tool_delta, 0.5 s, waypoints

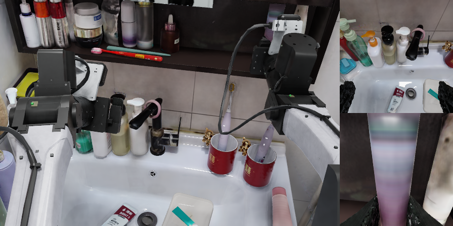R 241 296 697, 7 -10 99, 100 -2 -7, 29. L -142 400 553, 14 54 83, 98 1 -17, 94. Camera 717, 2 59 81, 100 -3 0

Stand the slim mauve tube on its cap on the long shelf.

R476500508500489502494 L500500500
